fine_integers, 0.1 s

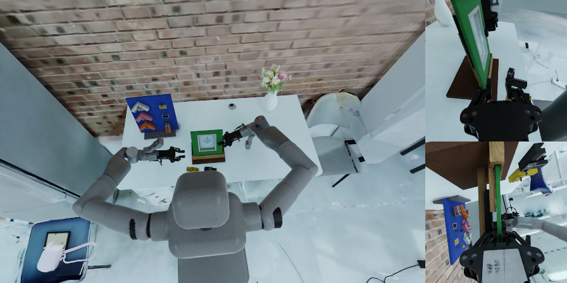R 450 -98 140, -11 86 -49, -98 -1 21, 6. L 396 114 141, 6 -97 -21, -99 -9 11, 25. Camera -121 -28 1220, 47 -2 -88, -7 -100 -1
44998,-9849,13959,-15366,17228,11169,608,39579,11396,14069,14725,-12382,10673,2497

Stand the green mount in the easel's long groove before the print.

45065,-9925,13931,-15418,17293,11080,1908,39244,11341,13384,14965,-13092,10302,3350
